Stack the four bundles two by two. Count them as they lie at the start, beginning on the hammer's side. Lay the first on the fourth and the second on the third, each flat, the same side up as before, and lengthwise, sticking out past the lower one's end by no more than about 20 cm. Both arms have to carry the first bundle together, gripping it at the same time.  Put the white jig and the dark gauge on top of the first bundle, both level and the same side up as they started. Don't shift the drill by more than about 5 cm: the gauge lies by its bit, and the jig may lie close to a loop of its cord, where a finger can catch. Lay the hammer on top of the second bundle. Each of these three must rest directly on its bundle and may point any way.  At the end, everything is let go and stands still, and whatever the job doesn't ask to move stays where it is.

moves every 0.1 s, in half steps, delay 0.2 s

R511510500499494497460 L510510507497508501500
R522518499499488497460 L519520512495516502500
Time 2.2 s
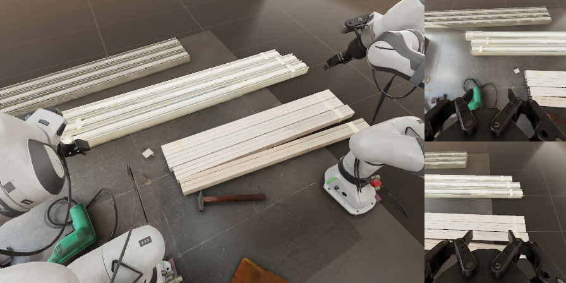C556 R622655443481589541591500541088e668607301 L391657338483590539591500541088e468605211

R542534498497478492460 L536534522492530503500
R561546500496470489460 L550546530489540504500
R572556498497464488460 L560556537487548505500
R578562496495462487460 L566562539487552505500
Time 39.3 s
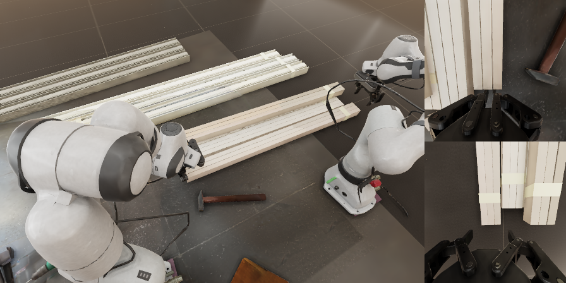C556 R698728466501600501464499593088e702602363 L467742363499600500539500408015e448585296

R534506517499492502500 L561502515
R525506517498492504500 L559502514
R522508516500492504500 L555502513
R520508515500494504500 L555504513
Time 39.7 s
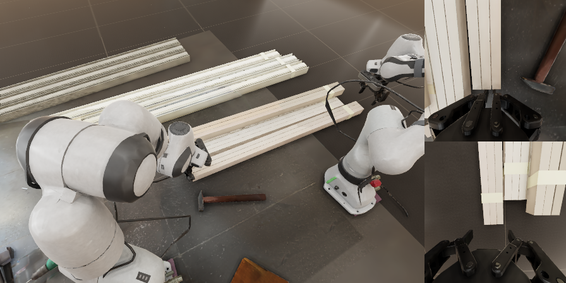C556 R704728467503600500464501593088e703602363 L473742364499600500539500408015e450585297

R518510514500494504500 L554504512
R512510512500494504500 L554504512
R508508512500494504500 L554504512
R506508511500494504500 L555504513
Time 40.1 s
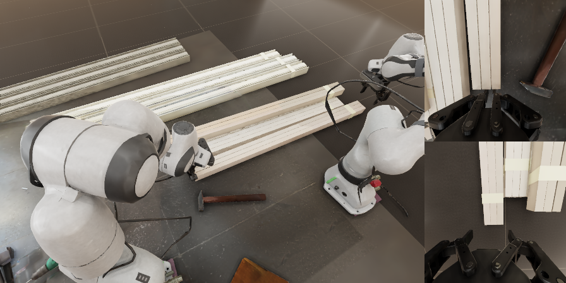C556 R706728468503600500463501593088e703603364 L476742364499600500540500408015e451585297

R506508511498494504500 L553504514
R507508509498494504500 L547504512
R505506509 L543504512
R501504507 L538504512
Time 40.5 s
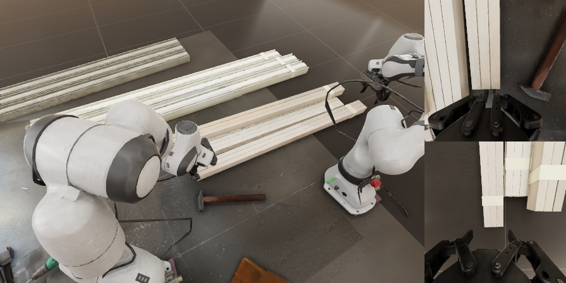C556 R707728469502600500462501592088e704604364 L478742364499600499540500408015e452586297

R500502504 L537504511
L537504511
L537504511
L537504511
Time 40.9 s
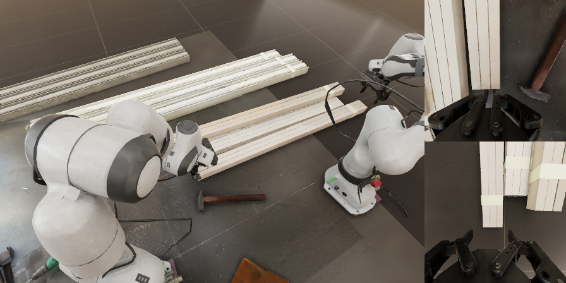C556 R707729470501600500460500592088e705605365 L478742364499600499540500408015e452586297

L537504511
L537504511
L537504511
L537504511
L537504511
L537504511
L537504511
L537504511
L537504511
L537504511
L537504511
L537504511
L537504511
L537504511
L537504511
L537504511
L537504511
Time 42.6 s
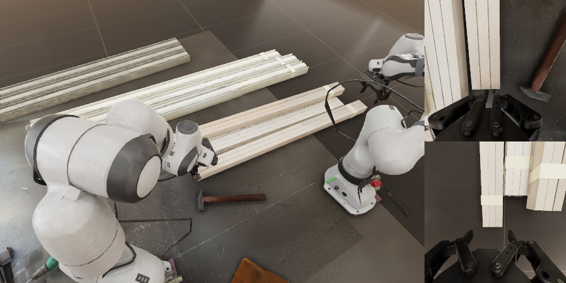C556 R708729470501600500460501592088e706606365 L478742364499600499540500408014e452586297

R496500498 L537504511
R496500498 L537504511
R483506493 L526506511501502498540
R472512490 L516508509501500498540
R455526483501500503500 L505510509501500498540
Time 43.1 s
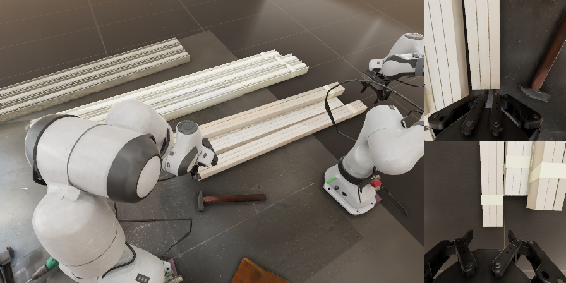C556 R708729470501600500460501592088e705605365 L478742364499600499539500408015e452586298

R443536480502498501500 L492512509501498498540
R455538487 L482512507501498498540
R472540494 L473512506501498498540
R491540501506500496500 L477512503501500498537
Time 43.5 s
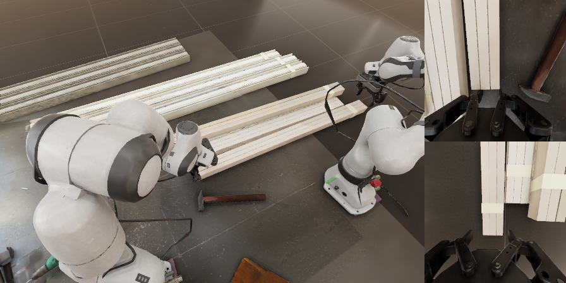C556 R701732467499600498459502591088e705605365 L478743365499600499540500408047e452586298

R500542504506500496500 L485510500501500498528
R502538505506500496500 L503510503501502498520
R501536507507500499500 L518508508501502498511
R501534509507500499500 L535510515
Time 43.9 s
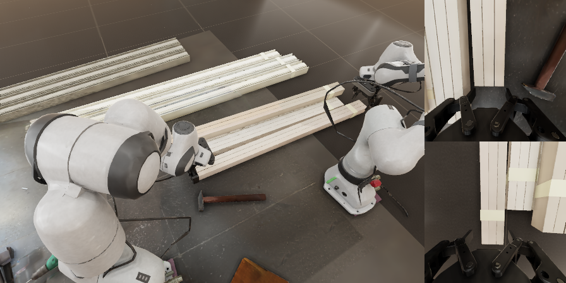C556 R699736465500600497459503591088e705606367 L476743365499600500542500409082e451586299

R500534511506502501500 L548510520
R498528510506502501500 L546510520
R496526514508500501500 L546512520
R498524514508500501500 L540512519
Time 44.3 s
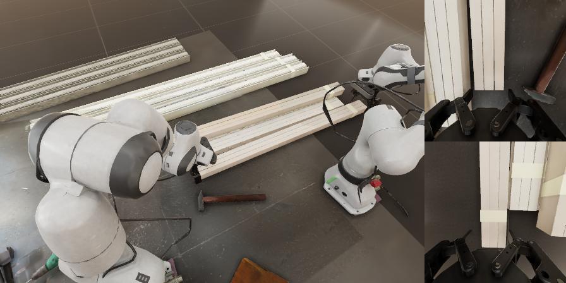C556 R699739464501600497459503591088e706606368 L479743367500600501541501409089e452587300

R498522514508500501500 L536512518
R496522514508500501500 L531510513
R496520515508500501500 L524510510
R496522515507500503500 L523508508
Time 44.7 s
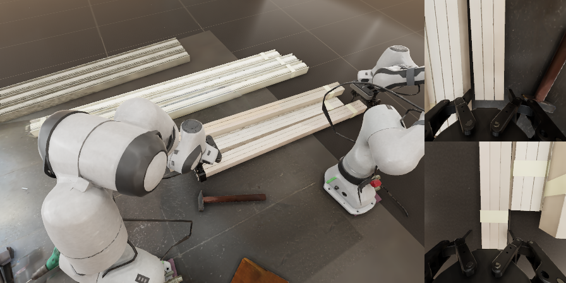C556 R699741464502600497459504591088e706607369 L484744369501600502541501409089e454588301

R494524515507500503500 L523508508
R496526515507500503500 L525508508
R496526515507500503500 L525508507
R495522517507502503500 L520508504
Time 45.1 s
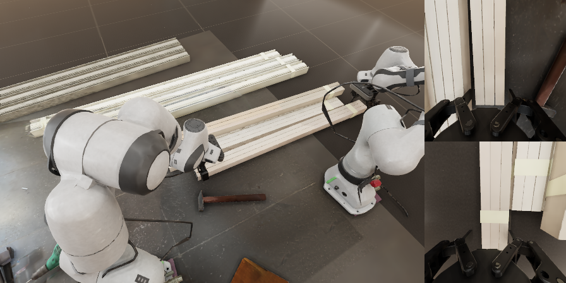C556 R700742464502600497459504591088e706607370 L486744371501600502541502409089e455589303

R494520519509502504500 L514508502495500502500
R494518519509502504500 L511508500495500502500
R496518520509500504500 L508508501
R495518517507500503500 L507506499
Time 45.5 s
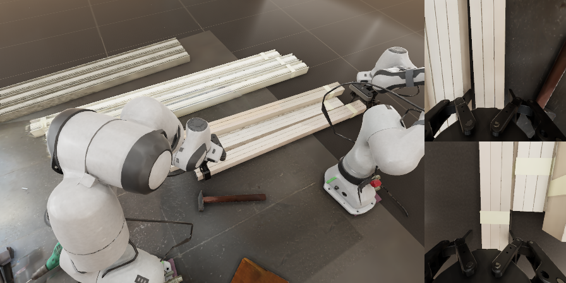C556 R700742464502600496459504591088e706607370 L488744371501600502540501409089e456589303

R494516515507500503500 L507506499
R495512511 L506506501
R499504508 L504504502
R502500505 L502504501
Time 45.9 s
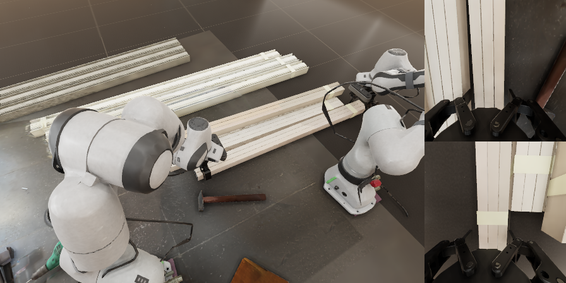C556 R699744465501600499459501591088e708609370 L488744371500600501540500409089e456590304

R503496503
R504496500
R503496499
R501496498
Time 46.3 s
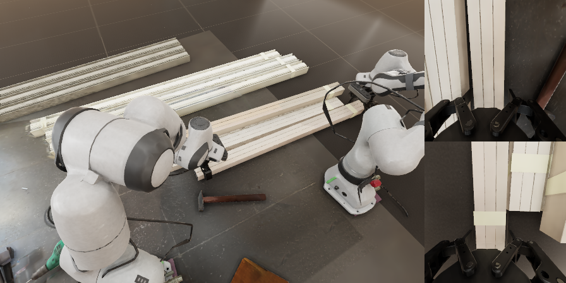C556 R699745466500600501459499591088e709611370 L489745371500600500541500409089e456590305

R501496498
R501496498
R502496496
R502496496
R502496496
R502496496
R502496496
R502496496
R502498496
R500500496
R500500496
R497500497
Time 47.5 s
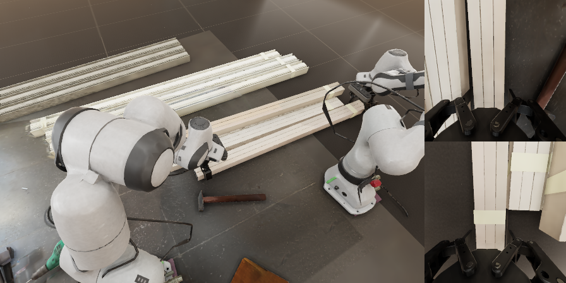C556 R699745467501600501459500591088e709610370 L489745371500600500541500409089e456590305

R497502497
R497502497
hold
hold
hold
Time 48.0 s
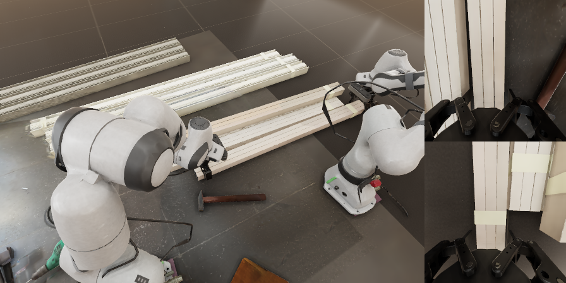C556 R699745466501600501459500591088e708610370 L489745371500600500541500409089e456590305

hold
R500500500500500500460 L500498500500500500460
R500500500500500500460 L500498500500500500460
R500500500500500500460 L498498499500500500460
R500500500500500500460 L499500497500500500460
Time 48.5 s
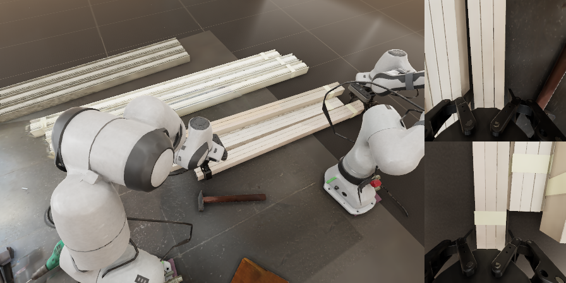C556 R699745466501600500459500591080e708610370 L489745371500600500541500409082e456590305

R501500498500500500460 L499500497500500500460
R501502498497502501460 L500502496500500500460
R501488498497502501460 L499488497500500500460
R503474499 L499474497500500500460
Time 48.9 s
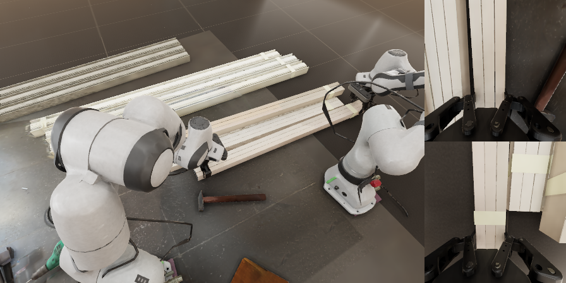C556 R699745466501600501459500591064e708610370 L489745372500600500541500409064e456590304

R501448498 L498448499
R503420499 L497422501
R497400501 L491400505
R490392502 L486388507
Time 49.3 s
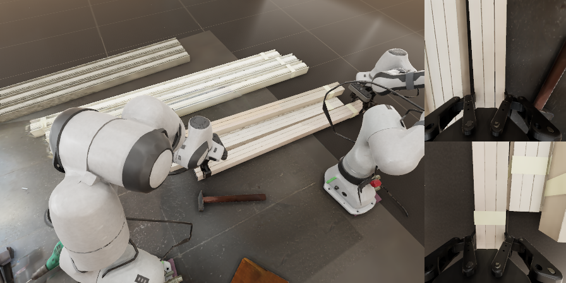C556 R699743466501600500459500591064e708609369 L489743371500600499541500409064e455589303

R469416502 L460410513
R446442503 L437434519499502497490
R431468503498504499490 L422462525
R425480507 L413478530500504496490
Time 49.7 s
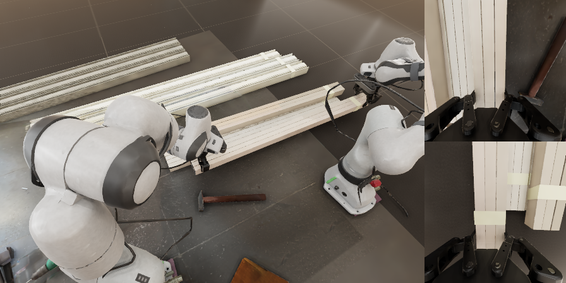C556 R696731467500600501459499591064e704604364 L485731373498600500540500408064e452585295

R425484512 L414484533
R430484516 L423484532
R447484517501502498490 L440484529
R458484517e489492515 L452484525
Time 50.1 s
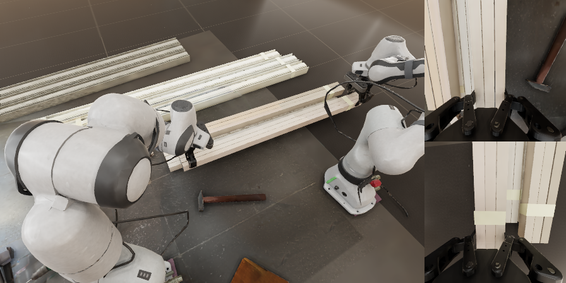C556 R684729466500600499461501592064e701601366 L472730376499600498539499408064e448584294

R467486516e490494513 L461486525
R473486517 L467486525503502497490
R478488517 L472486525
R480488515 L475486524
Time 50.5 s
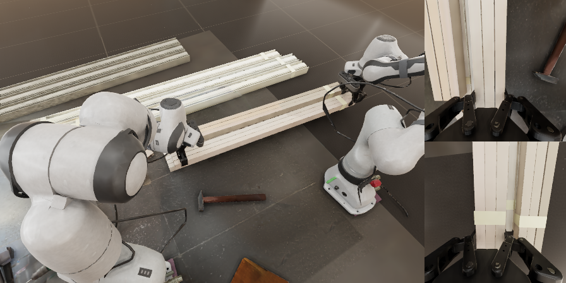C556 R677729467500600499461501592064e700600369 L464730378499600498538499408064e446584294

R487488516 L482488523
R491492516 L486492522
R496496515503502499490 L491498522
R496502515 L491504522
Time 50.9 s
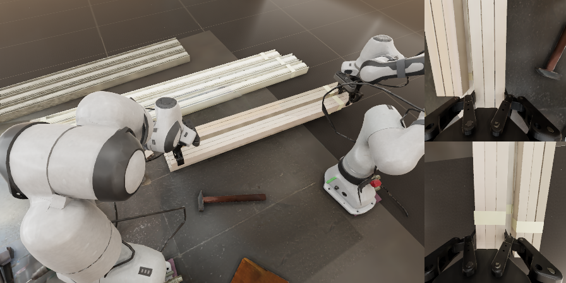C556 R674730467500600499461501592064e700600370 L461730379499600498538499407064e445584294

R497506516 L492506523
R499502517 L494504524
R502498520 L496502524
R504494521 L500498526506500496490
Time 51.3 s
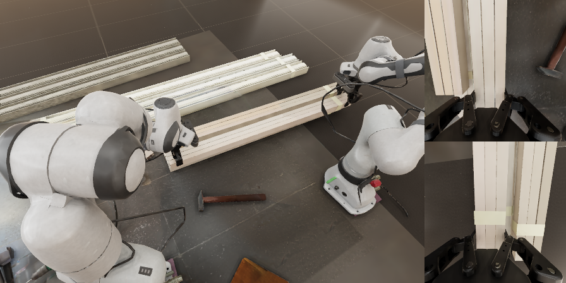C556 R673731466500600498462502592064e700601371 L460731379499600497538498407064e445584295

R504492521 L500496526506500496490
R504492521 L500494526506500496490
R504492521 L500494526506500496490
R505492519 L501494524
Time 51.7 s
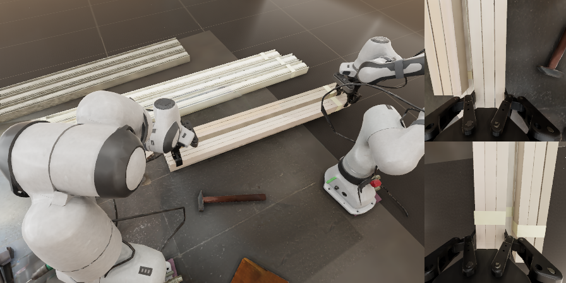C556 R672731466499600498462502592064e700601371 L459731379499600497538498407064e445584296

R506494516 L503494519
R508494512 L504496515
R508496508 L505498509
R507498505 L503500503
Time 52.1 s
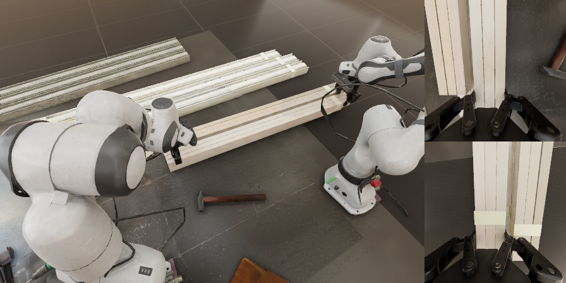C556 R672731468500600500462500592064e700601372 L459731381500600500537500407064e445584296

R504500500
hold
hold
hold
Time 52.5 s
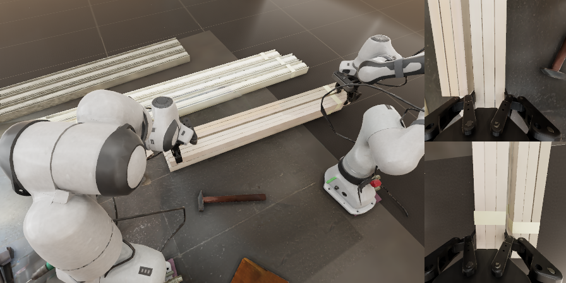C556 R673730469500600500462500592064e699600372 L459731382500600500537500407064e445585296

R500506500 L498506499
R500512500 L498510499
R500516500 L498516499
R501516503 L497518501
R500516504 L497520501
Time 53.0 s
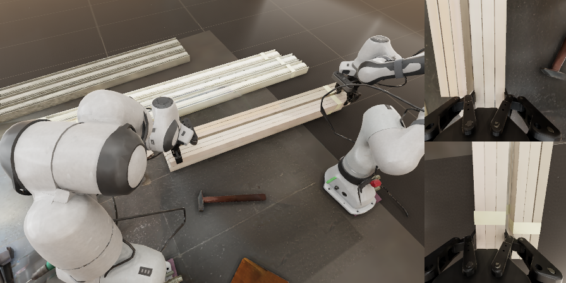C556 R673731469501600500462500592064e699601372 L460731382500600500537500407064e445585297

R500516504 L497520503
R500518504 L497520503
R500518504 L497520503
R498512504 L497514503
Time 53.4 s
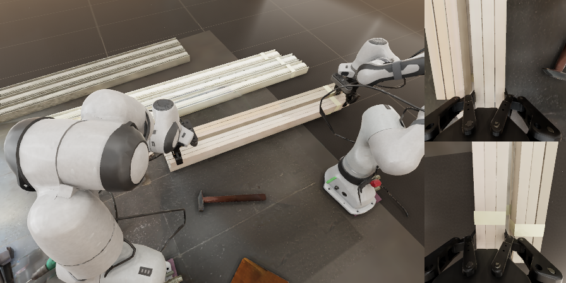C556 R673734469501600500462500592064e700601374 L460734382500600500537500407064e446586299

R500500500 L500500500
R500500500500500500490
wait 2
R500500500500500500514 L500500500500500500514
R500500500500500500509 L500500500500500500509
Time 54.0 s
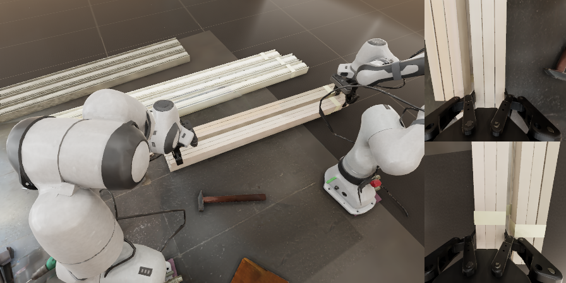C556 R673734469501600500462500593064e699601375 L460735382500600500537500407064e446586300

R500500500500500500509 L500500500500500500509
R497500497
R489490491 L499492491
R488476488 L500478489
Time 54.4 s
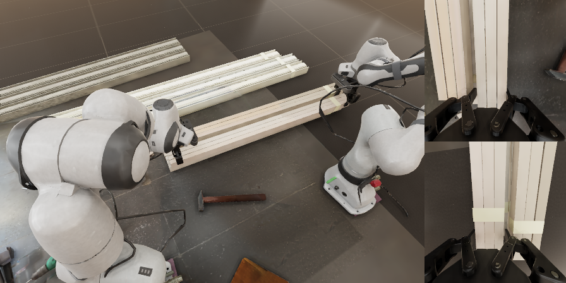C556 R674734470502600501463500593073e699601375 L460734383501600501538500407073e446586299

R488450486 L500452489
R489428485 L500428489
R470422474496498505500 L485418494497512501500
R453428462494496504500 L471418496497524501500
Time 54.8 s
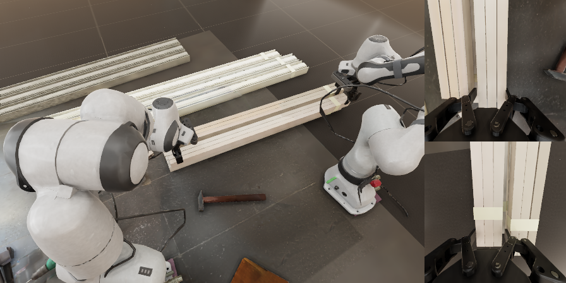C556 R674729472503600502463499593073e699600373 L460731384501600501538501407073e445585297

R430456446494496504500 L452444501497538501500
R416480438491496505500 L437470504496546500500
R407498432491498505500 L431494508495552502500
R405502431491500505500 L433506510495554502500
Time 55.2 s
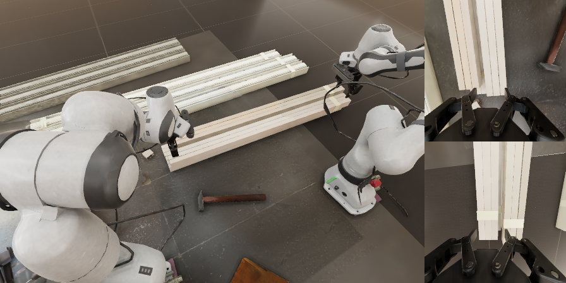C556 R668718471503600504463498593073e696597367 L456720385501600502527502404073e443582290

R405502433494500504500 L436510512495556502500
R406500436494500504500 L437514514493556501500
R405500437494502504500 L438520517493558501500
R406500440493502506500 L437524519493558501500
